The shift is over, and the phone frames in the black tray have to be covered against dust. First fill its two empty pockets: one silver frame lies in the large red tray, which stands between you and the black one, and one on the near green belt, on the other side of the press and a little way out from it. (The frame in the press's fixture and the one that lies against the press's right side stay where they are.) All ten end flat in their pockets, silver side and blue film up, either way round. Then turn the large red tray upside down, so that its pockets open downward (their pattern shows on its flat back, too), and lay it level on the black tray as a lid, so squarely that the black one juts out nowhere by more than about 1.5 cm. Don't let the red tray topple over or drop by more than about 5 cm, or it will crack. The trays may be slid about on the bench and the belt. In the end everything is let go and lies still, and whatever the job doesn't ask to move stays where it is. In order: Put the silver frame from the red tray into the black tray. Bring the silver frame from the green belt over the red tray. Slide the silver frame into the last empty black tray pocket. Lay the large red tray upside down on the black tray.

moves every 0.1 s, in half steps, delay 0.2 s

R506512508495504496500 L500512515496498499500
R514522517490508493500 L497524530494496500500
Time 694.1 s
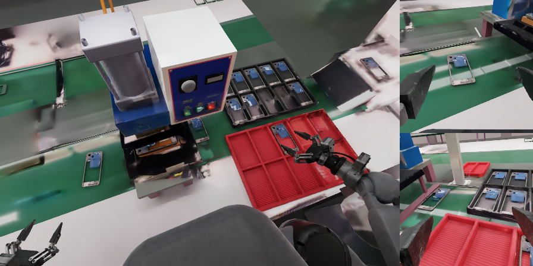C562 R583674334433528569572504569089e625636191 L376674259507528596600500493088e443678141

R524546532477516487500 L502544565487492501500
R533564545468522480500 L502562588482490499500
R534570549465524477500 L510568603479490500500e437498515
R536570550465524477500 L507572604479490500500e425494522
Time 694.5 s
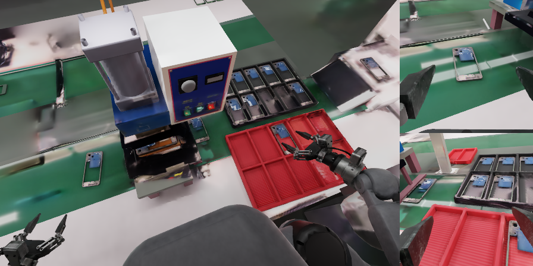C562 R587680338440538571578506562089e627634193 L374679265501533594600499499088e441679142

R533572551465524477500 L514576604478490498500
R534572554465524477500 L509576605478490498500
R531564551468522480500e545456619 L509564598482492499500e412508560
R528558548471518483500e536448621 L504560588484492499500e386462542
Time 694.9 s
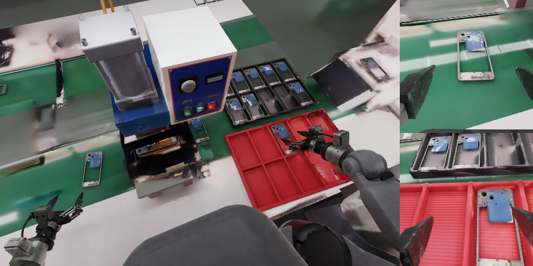C562 R598697349466567566591507541089e636630209 L373696287492550586599499510088e426679148

R523548528477512485500 L504548559485494500500
R515528519486508490500 L505536535489498501500
R506512508493502496500e506478531 L503516518e469484512
R501504504e503480518 L498506506e481484501
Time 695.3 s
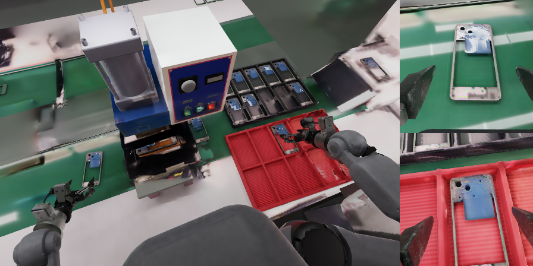C562 R603707356481581556596503528089e642624228 L374706302487559580599501516088e409677157

R502504501
hold
hold
hold
